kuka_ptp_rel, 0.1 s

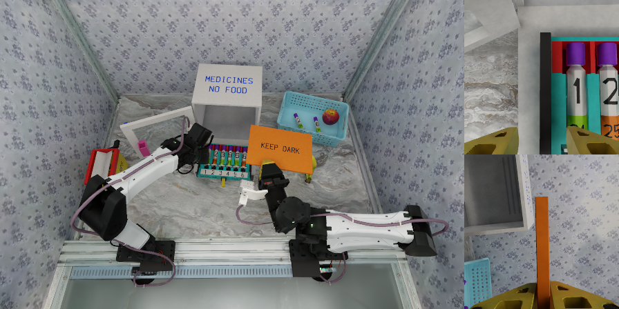R joints 83 49 32 20 69 -88, 187 -98 323, 98 22 2, 0 -8 100, 6. L joints -37 88 65 -39 -15 -27, 327 125 144, 52 -5 -85, -8 -100 1, 27. Camera -161 -1 978, 50 0 -86, -1 -100 0

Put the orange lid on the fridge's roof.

R: PTP_REL {A1 -0.97, A2 -0.37, A3 1.07, A4 -1.39, A5 -0.95, A6 0.13}
R: GRIP(0.0)
L: PTP_REL {A1 -0.07, A2 0.01, A3 0.00, A4 0.00, A5 -0.02, A6 -0.05}
L: GRIP(27.8)
